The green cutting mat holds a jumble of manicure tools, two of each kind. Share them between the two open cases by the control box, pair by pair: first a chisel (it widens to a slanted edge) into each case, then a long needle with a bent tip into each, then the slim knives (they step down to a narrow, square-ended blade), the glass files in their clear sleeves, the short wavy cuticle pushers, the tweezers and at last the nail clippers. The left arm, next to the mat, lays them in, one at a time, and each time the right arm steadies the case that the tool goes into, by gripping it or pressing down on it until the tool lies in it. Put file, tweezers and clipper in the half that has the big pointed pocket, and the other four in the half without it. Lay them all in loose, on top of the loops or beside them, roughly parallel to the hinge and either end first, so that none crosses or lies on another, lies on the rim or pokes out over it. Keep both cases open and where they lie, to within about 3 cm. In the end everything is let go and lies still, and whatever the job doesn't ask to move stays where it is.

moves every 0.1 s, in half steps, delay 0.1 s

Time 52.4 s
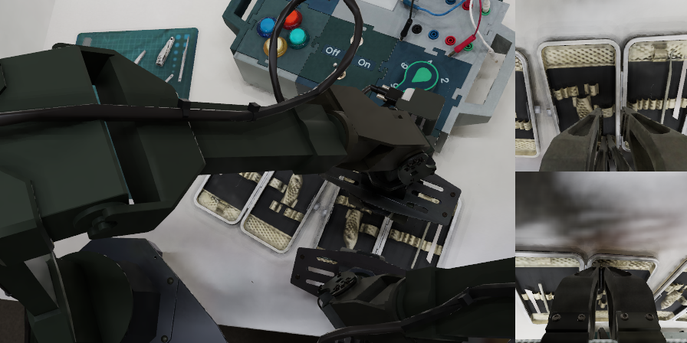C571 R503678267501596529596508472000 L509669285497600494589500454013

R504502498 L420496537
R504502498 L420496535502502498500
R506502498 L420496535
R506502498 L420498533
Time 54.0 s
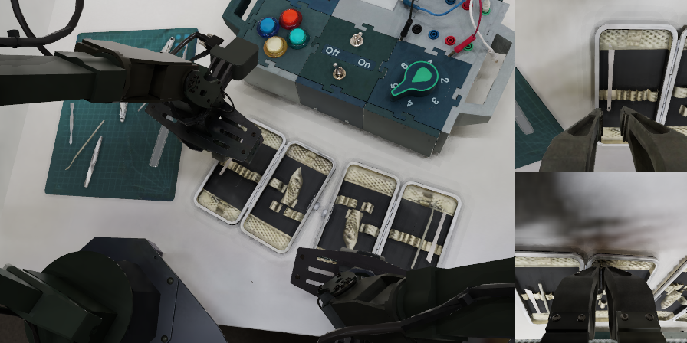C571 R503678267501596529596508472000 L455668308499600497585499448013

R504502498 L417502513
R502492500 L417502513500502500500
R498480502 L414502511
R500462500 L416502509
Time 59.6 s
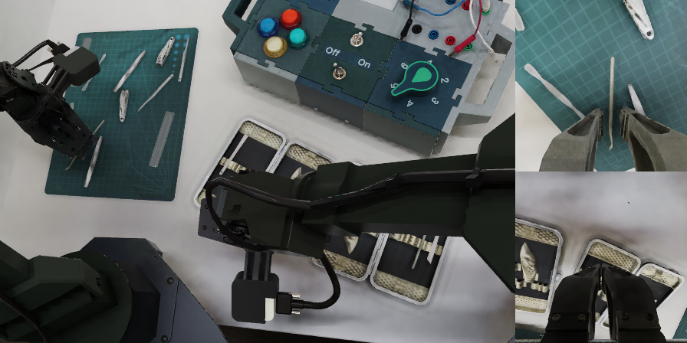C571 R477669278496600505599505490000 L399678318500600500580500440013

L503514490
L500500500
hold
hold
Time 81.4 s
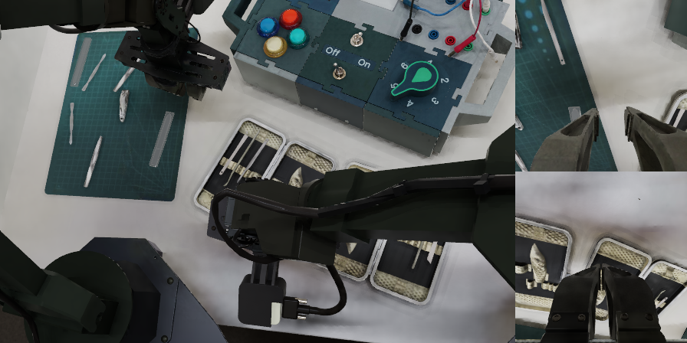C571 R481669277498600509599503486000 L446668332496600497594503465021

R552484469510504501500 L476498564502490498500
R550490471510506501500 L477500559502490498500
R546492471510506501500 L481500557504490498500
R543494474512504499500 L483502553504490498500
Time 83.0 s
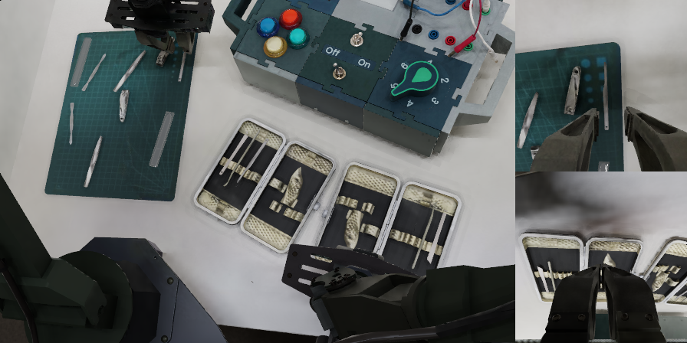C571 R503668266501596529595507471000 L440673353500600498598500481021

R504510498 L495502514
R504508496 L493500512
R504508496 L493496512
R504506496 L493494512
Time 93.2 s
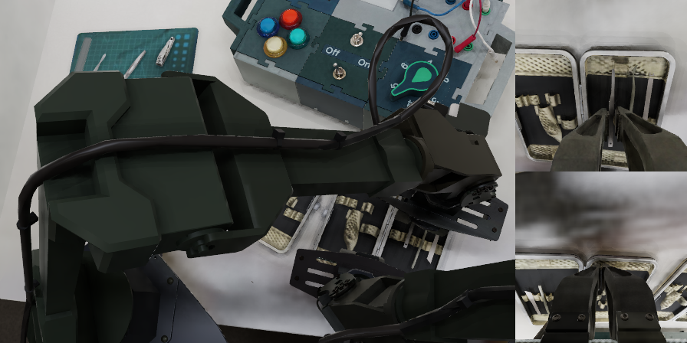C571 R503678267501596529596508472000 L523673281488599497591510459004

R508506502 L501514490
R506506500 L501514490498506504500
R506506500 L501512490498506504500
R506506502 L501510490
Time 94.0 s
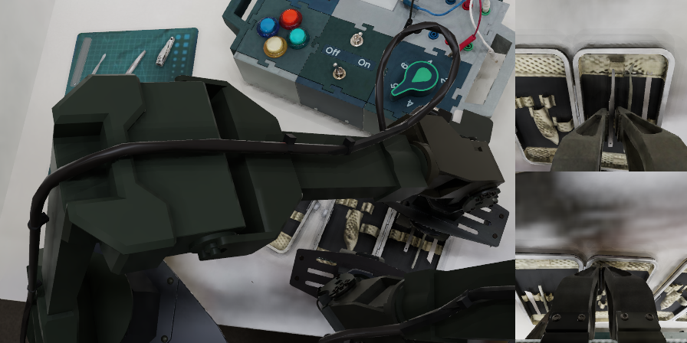C571 R503678267501596529596508472000 L523675279486599497589511457004

R506506502
R506506502
R506506502 L500498500500498498514
R508506500 L500500500500498498508
R508506500
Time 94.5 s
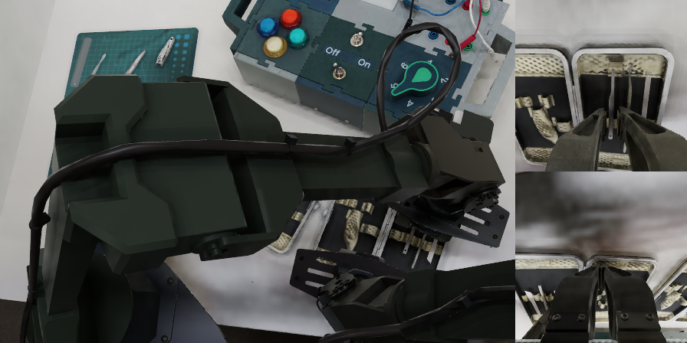C571 R503678267501596529596508472000 L523675279486599496589511457011

R506506502
R506506502
R508506500
R508506500
R506506500 L490482507
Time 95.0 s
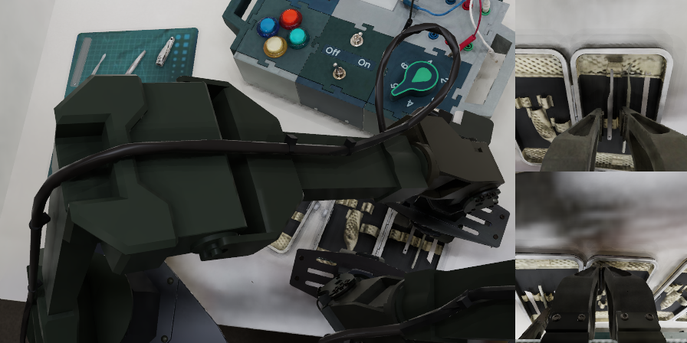C571 R503678267501596529596508472000 L523676279487599496590510457013

R506506502 L485466511502498500500
R506506502 L465460526502496498517
R506506502 L446464541502496498517
R508506500 L439470550502494498510
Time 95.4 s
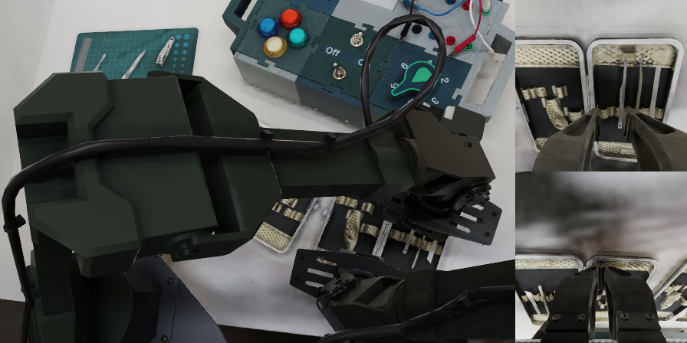C571 R503678267501596529596508472000 L519671280486599496590511457023

R506506502 L433480552502494498500
R506506502 L433488550
R506506502 L431494550502496498500
R508506500 L431496550
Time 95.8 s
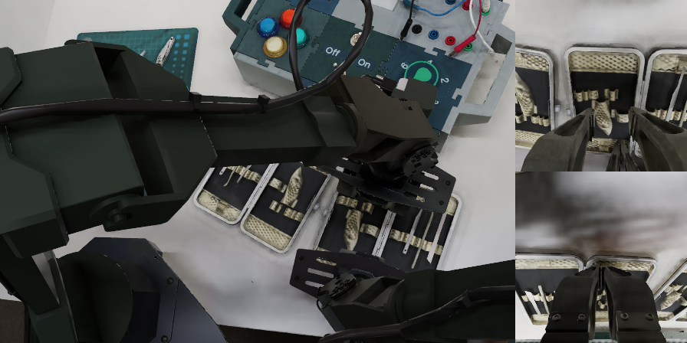C571 R503678267501596529596508472000 L506668290488599497591510460029

R508506500 L429498550502496498500
R506506500 L429498548
R506506502 L429498550502496498500
R506506502 L429500548502494498500
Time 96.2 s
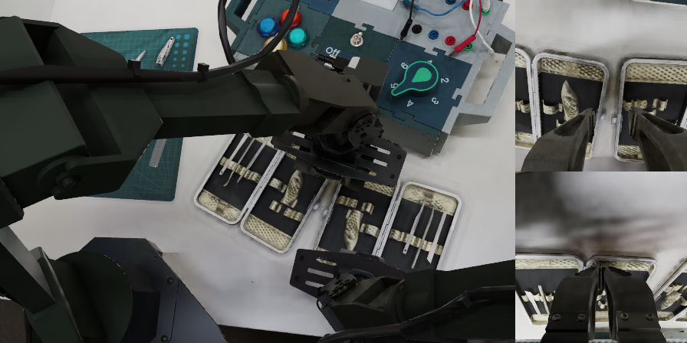C571 R503678267501596529596508472000 L495668297489599497592509461029

R508506502 L429500548502494498500
R508506500 L431498548
R506506500 L429500546500494498500
R506506500 L429500546502494498500
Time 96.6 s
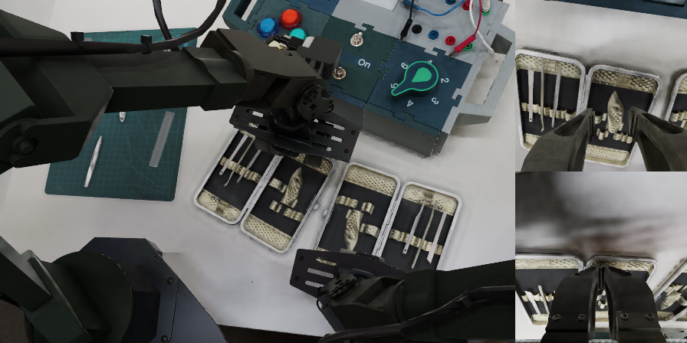C571 R503678267501596529596508472000 L482668306490599497593508463029

R508506502 L427500546502492498500
R508506502 L429500546502494498500
R506506502 L427502546500494500500
R508506500 L427502546500494500500
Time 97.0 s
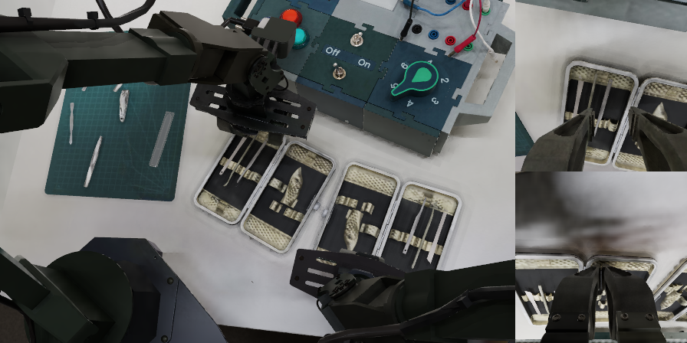C571 R503678267501596529596508472000 L471668313491600498594507466029

R508506500 L427500546502494498500
R506506500 L427500546502492498500
R506506502 L426500544502492498500
R506506502 L429500546502492498500
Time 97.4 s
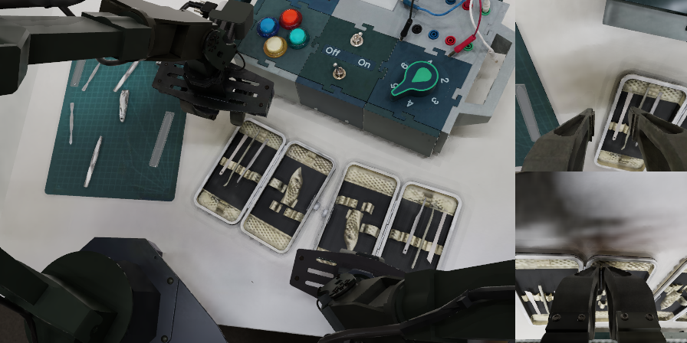C571 R503678267501596529596508472000 L458668320492600498595507469029

R508506502 L429502548502492498500
R508506500 L431502552502492498500
R506506500 L431504552500492498500
R506506502 L431504550500494498500
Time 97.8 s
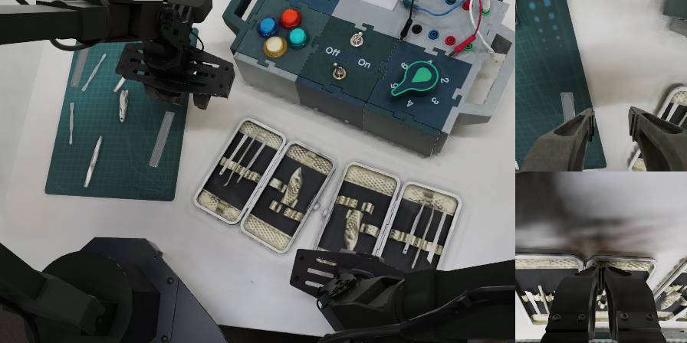C571 R503678267501596529596508472000 L446667328494600499596506472029

R508506502 L429504550500494498500
R508506502 L429506548500492498500
R508506500 L429506548500492498500
R506506500 L427506548500492498500
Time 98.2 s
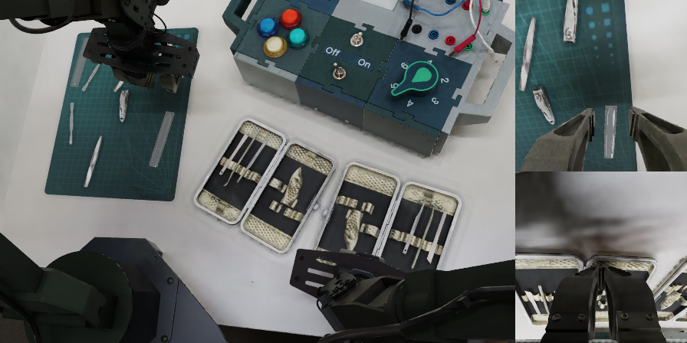C571 R503678267501596529596508472000 L434667335495600499597505474029

R506506500 L427504550500492498500
R506506502 L427504550500492498500
R508506502 L427504550502492498500
R508506502 L425504548502492498500
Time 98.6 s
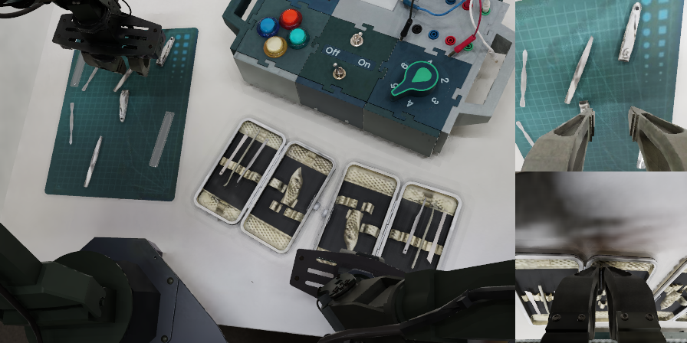C571 R503678267501596529596508472000 L421668344496600499597503478029

R506506500 L425504550502492498500
R506506500 L429504548500492498500
R506506500 L434502544500494498500
R506506502 L440504540500494498500
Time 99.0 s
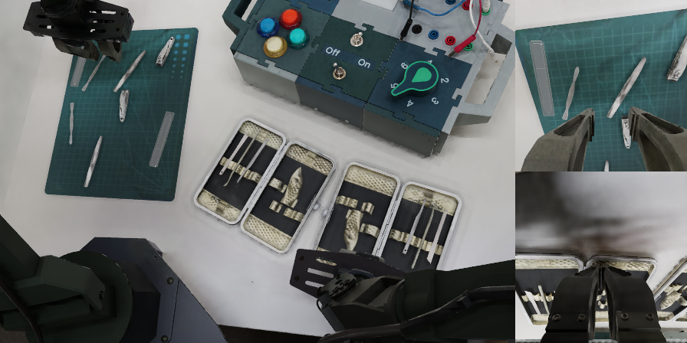C571 R503678267501596529596508472000 L411668351497600499598503481029

R506506502 L444506537502494498500
R506506500 L461506526
R508506500 L465506524502494498500
R508506500 L467508524502494498500
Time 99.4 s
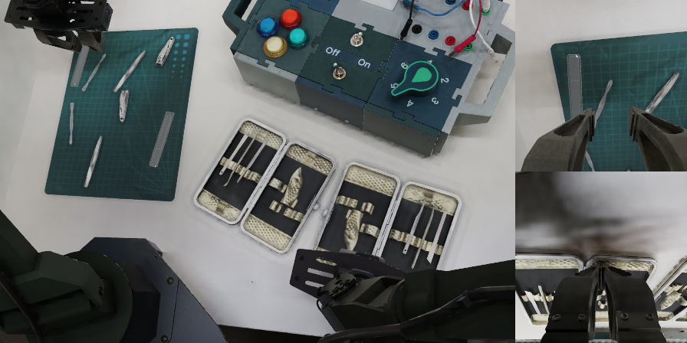C571 R503678267501596529596508472000 L403668356498600499599501483029

R506506502 L471508520
R506506502 L471508518
R508506502 L473508518500496498500
R508506500 L475508517
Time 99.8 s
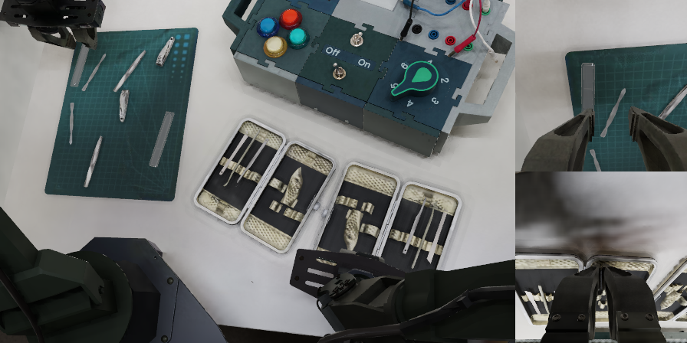C571 R503678267501596529596508472000 L400670358499600499599501485029

R508506500 L479506513
R506506500 L481508511502496500500
R506506502 L481510511502494500500
R508506502 L481508511
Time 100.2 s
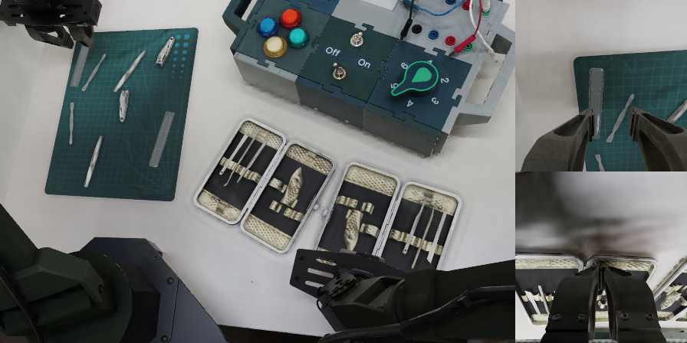C571 R503678267501596529596508472000 L398671359500600499599500486029

R506506502 L481508511
R508506500 L485510511
R506506500 L486508509
R506506502 L488502509
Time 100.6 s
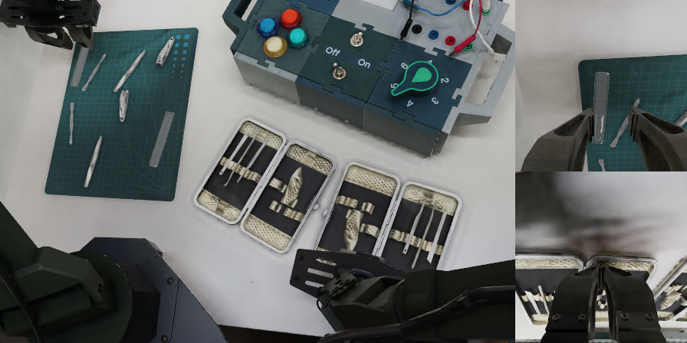C571 R503678267501596529596508472000 L397673360500600498599500487029

R506506502 L488502507
R508506502 L488500509
R508506500 L488500507
R506506500 L490500507
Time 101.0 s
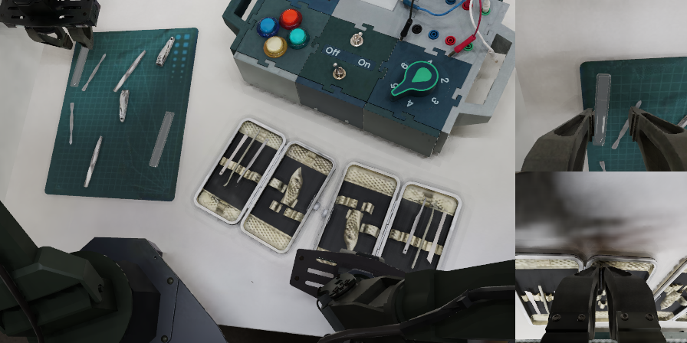C571 R503678267501596529596508472000 L396673360500600499599500487029

R506506500 L494500504
R506506502
R506506502
R508506502
R506506500
R506506500
R506506500 L500504498
R506506502 L500510494500502498500
R508506502 L500514492
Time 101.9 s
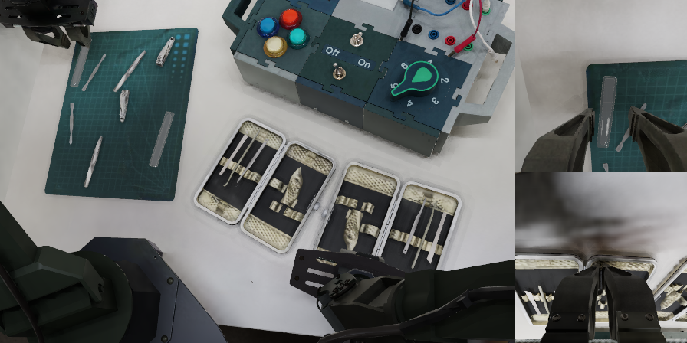C571 R503678267501596529596508472000 L395673361500600500599500488029

R506506502 L499514488
R506506500 L501518486
R506506500 L503518484
R506506502 L503520482
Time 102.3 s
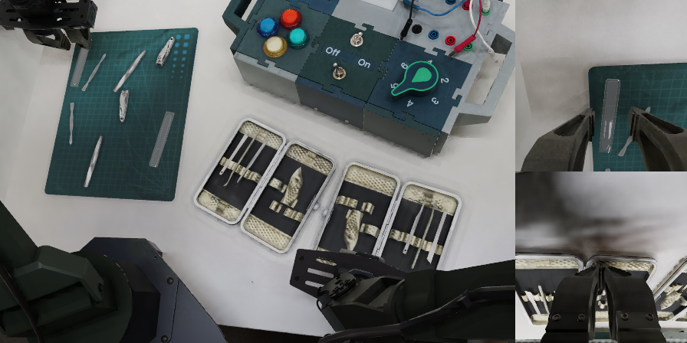C571 R503678267501596529596508472000 L395675361500600501599500488029

R508506502 L503520482
R506506502 L503520480
R506506500 L505520480
R506506500 L505520480
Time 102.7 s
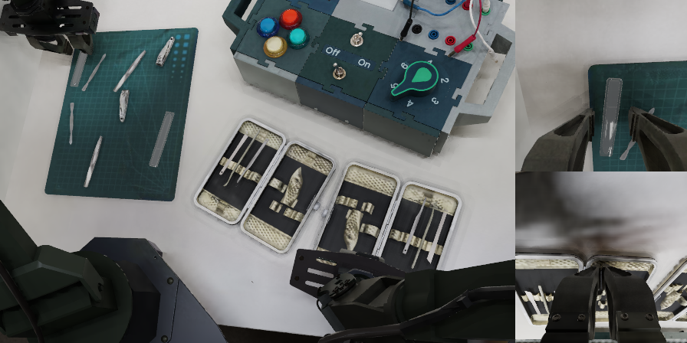C571 R503678267501596529596508472000 L394677360500600501599500488029

R506506500 L505520482
R506506502 L505520482
R506506502 L507520480
R508506502 L500500500500500500500
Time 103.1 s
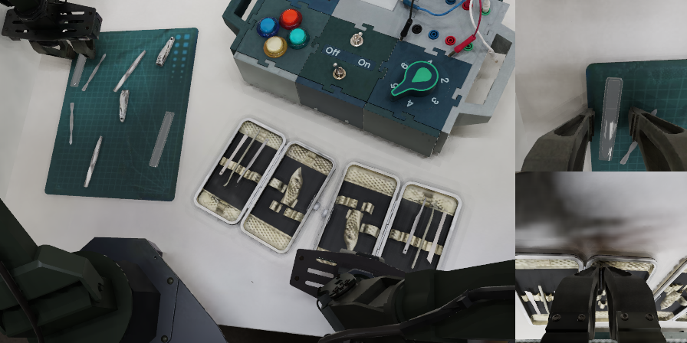C571 R503678267501596529596508472000 L395679359500600501599500488029

R506506500 L500500500
R506506500
R508506500
R508506502 L502504496500500500471
R506506502 L502502496500500500471
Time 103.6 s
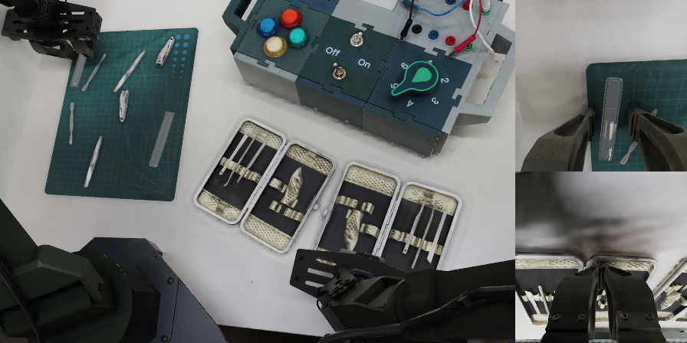C571 R503678267501596529596508472000 L394679359500600501599500488022

R506506502 L502502496500500500484
R506506500 L502502496498500500487
R508506500 L502502496498500500487
R506506502 L502502496498500500487
R508506502 L502482496498500500506
R508506502 L502462496
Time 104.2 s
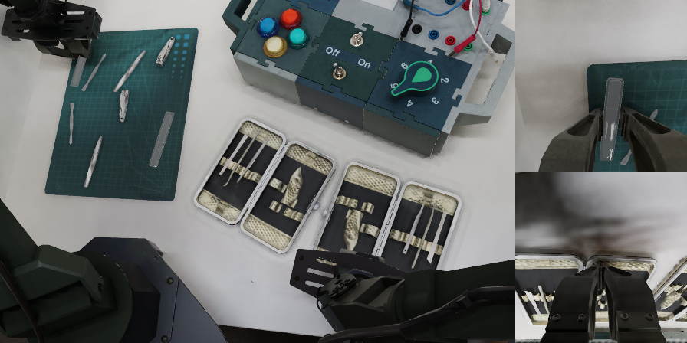C571 R503678267501596529596508472000 L394679359500600501599500488014

R506506500 L502442500
R506506500 L500426506
R506506502 L498442508
R508506502 L498464506
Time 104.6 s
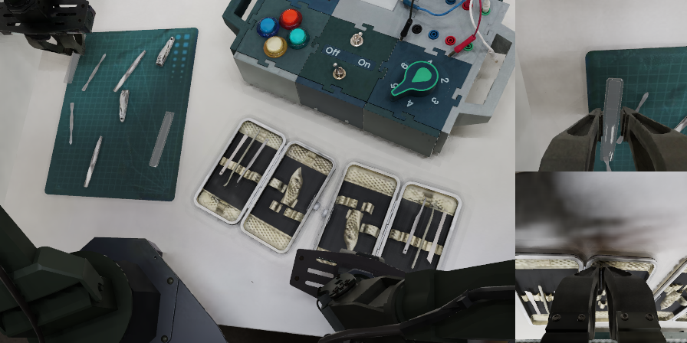C571 R503678267501596529596508472000 L395672357501600499599499488014

R506506502 L498480508
R506506500 L498482508
R506506500 L498482508
R506506502 L498482508
